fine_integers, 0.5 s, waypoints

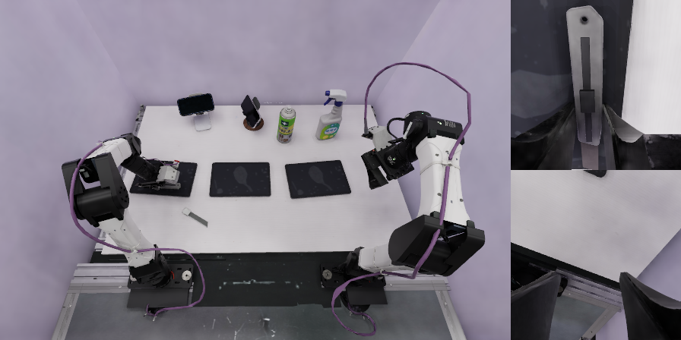R 241 -376 212, 22 11 -97, 44 -90 0, 59. L 324 374 29, 2 -37 -93, -100 8 -5, 23. Camera -112 9 857, 52 -1 -86, -1 -100 0
24058,-37578,21221,-29796,-6940,-3704,5917,32405,37358,2890,19412,-21148,4170,2300

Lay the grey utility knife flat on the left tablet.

24047,-37558,21213,-29782,-6942,-3679,5974,31602,37235,2820,19253,-21143,3590,0
